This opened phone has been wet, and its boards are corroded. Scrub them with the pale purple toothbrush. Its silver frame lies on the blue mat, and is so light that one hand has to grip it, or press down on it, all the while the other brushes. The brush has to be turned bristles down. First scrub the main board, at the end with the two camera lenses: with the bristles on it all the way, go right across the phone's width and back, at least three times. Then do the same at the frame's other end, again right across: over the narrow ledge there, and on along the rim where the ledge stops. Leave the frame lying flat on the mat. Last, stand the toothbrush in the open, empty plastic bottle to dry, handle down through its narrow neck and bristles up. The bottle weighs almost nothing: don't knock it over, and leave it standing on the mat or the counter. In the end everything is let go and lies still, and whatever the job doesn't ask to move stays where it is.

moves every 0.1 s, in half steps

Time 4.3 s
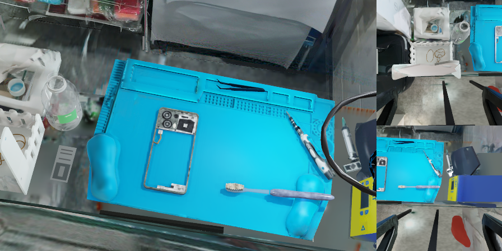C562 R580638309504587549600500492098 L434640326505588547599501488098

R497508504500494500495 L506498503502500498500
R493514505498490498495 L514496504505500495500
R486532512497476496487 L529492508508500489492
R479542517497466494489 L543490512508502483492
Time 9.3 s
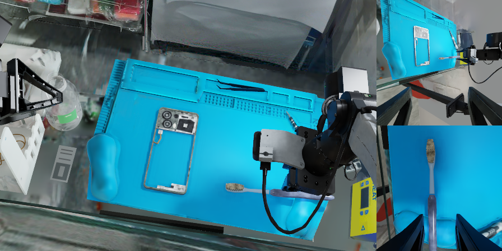C562 R559701330474597504510499599037 L464651332574561527566425488065

R491540479494500517500
R492538481494500513500
R497534479494502511500
R497530479493502509500
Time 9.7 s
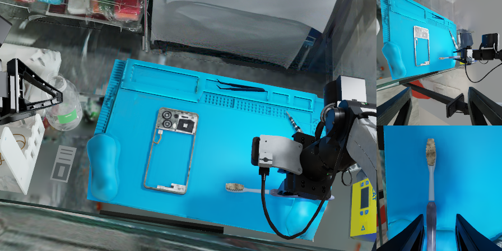C562 R558706330470595504509498600037 L464651332574561527566425488065

R499528480493502507500
R498528482493502507500
R499528480493502507500
R499526480493504505500
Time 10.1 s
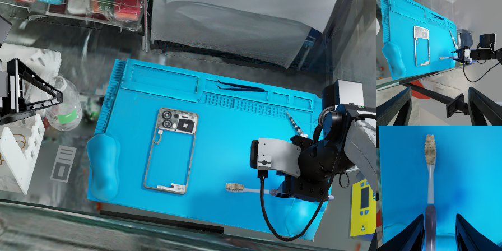C562 R558708330470595504509499600037 L464651332574561527566425488065

R499520478493504505500
R499516478493504505500
R499512480493504505500
R498512482493504505500
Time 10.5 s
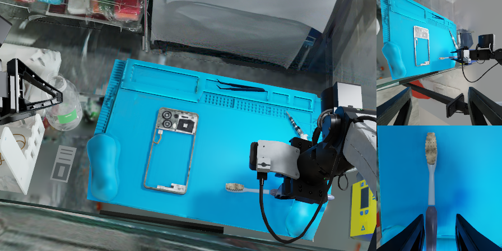C562 R558710330470595504509499600037 L464651332574561527566425488065

R498510482493504505500
R498510482493504505500
R500508484495504505500
R501504490
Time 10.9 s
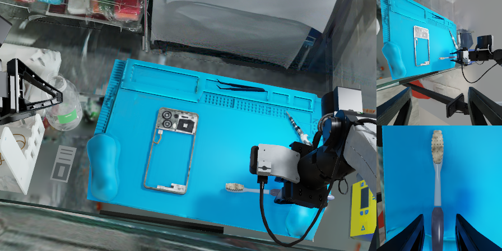C562 R558711328469595502509501600037 L464651332574561527566425488065

R501502496
hold
hold
hold
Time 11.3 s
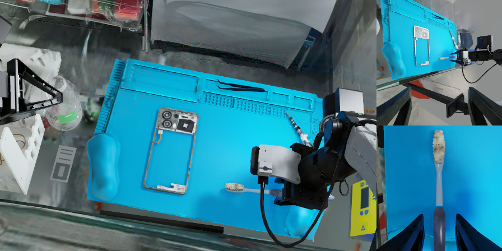C562 R558711327467594502510502599037 L464651332574561527566425488065

hold
R502502500
R504504501
R504506499500500500474
R504508499500498500474
R502506498500498500476
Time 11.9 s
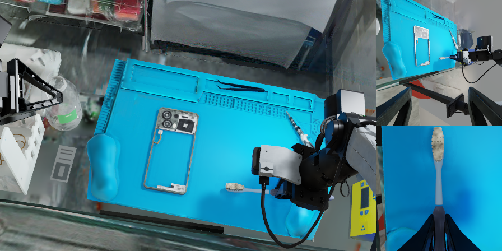C562 R558712327467594502511501599013 L464651332574561527566426488065

R502506498500498500487
R502504498500498498488
R502504498498498498488
R502504498498498498488
R502504498
R502504498
R502488500 L502500500
R502470500
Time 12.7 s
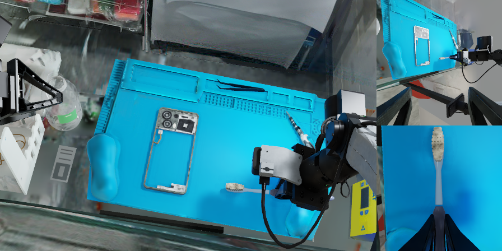C562 R558711327467594501511503599013 L464651332574561527566426488065

R496442503497504506490 L514498502498500498500
R490414513498510512490 L525496505497500496500
R491424523505510511490 L524496505
R484428526504520517490 L538498505497502494500
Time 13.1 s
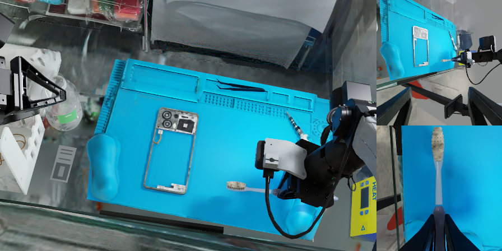C562 R557705325463593495514510599013 L466650333575561528565425490065

R475428519497526524490 L549498509497502492500
R469426520492532531490 L559500508495502489500
R465430523491536535490 L560502506492500487500
R463442521489538537490 L558502504490500487500
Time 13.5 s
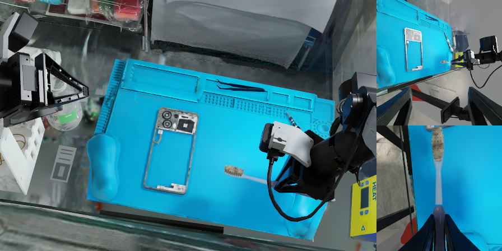C562 R554698325453588495524518595013 L472652336577558527563423489065

R461450517485538538490 L558502502490500485500
R461452517483538538490 L558502504490502483500
R461452517482538540490 L558504502488502482500
R461452517482538540490 L560504502490502483500
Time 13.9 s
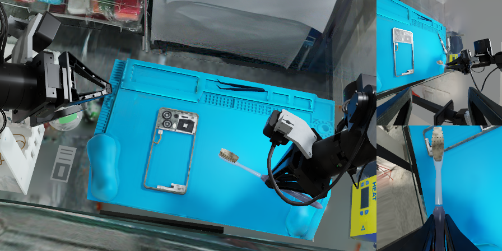C562 R549694326437577497538534586013 L481653338580553526557418491065

R462452515482538540490 L561506500488504482500
R460454513481538540490 L559506500488504482500
R460456509478538541490 L557508500488504482500
R461458505476538541490 L557508500488504482500
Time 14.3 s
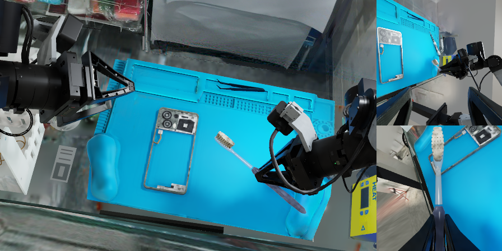C562 R544691327424565501545551574013 L489655340584548525551414492065

R463454507478538541490 L557508498488504482500
R463448505478538541490 L555510497487504480500
R463442505480538542490 L551512497487504480500
R465434505482538542490 L549514497487506480500
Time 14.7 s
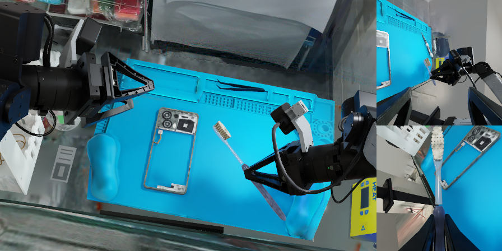C562 R539690327415552510547566559013 L496658342588541524543410494065

R463430503480536544490 L549514495487506480500
R462430499476534543490 L547516494487506480500
R460432497472534545490 L545518492487506478500
R461434493470532546490 L541520493487508478500
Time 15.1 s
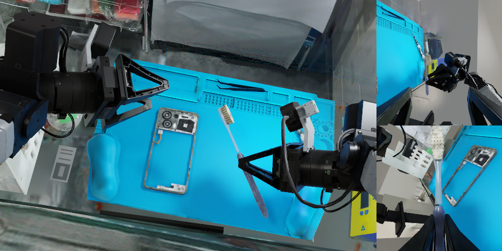C562 R535686330411538526546575548013 L502660344592531523533406494065

R457436486463530548490 L542522491485508480500
R458440480457528551490 L542522491485508480500
R461446479449528552490 L542520489485508478500
R463452477442526553490 L540522491485508478500
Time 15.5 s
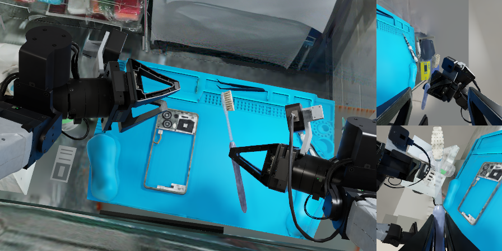C562 R530679331410520539536585540013 L507664345595520522522403494065

R464460479438526552490 L538526491483508479500
R468468486441526549490 L536526491483510479500
R473472492446526543490 L534524488482510481500
R482476500457522535490 L530520488484508486500
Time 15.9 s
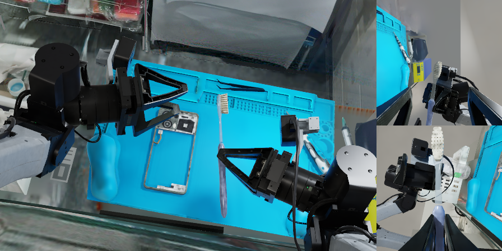C562 R525675328411508545518596519013 L511668347597510520511401497065

R487478504466522530490 L526516487485508490500
R489478509474520525490 L526510489489506490500
R489482507477520521490 L523510491493506489500
R489482507481518520490 L523512491493506491500
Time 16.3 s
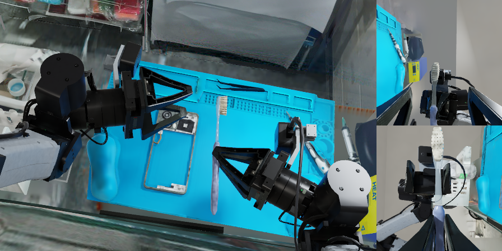C562 R523673328415504552508600505013 L513669347598505519505400500065

R491480507487516518490 L521514491491506493500
R491478507492516517490 L521510491493506491500
R495484507492512511490 L519506491495506493500
R497490506493508507490 L515506490494504497500
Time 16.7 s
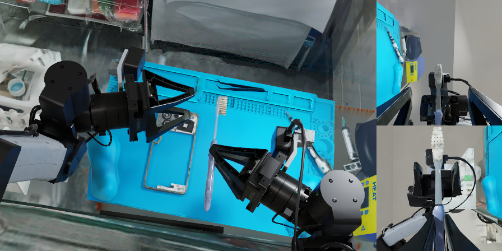C562 R521672328417501556502600500013 L515671347598502518501400502065

R499488506499506504490 L513500490
R497488504 L513496490
R496488501 L512496489
R496488501 L512496489
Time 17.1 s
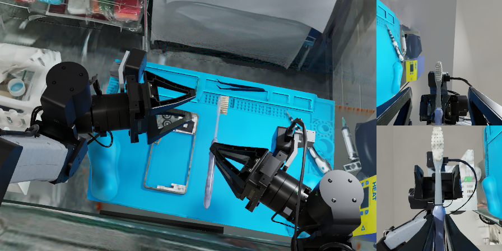C562 R522672329418501558500600498013 L515671346599502517501400504065

R498488500 L509496493
R498488500 L504498497
R498490498
R498490498
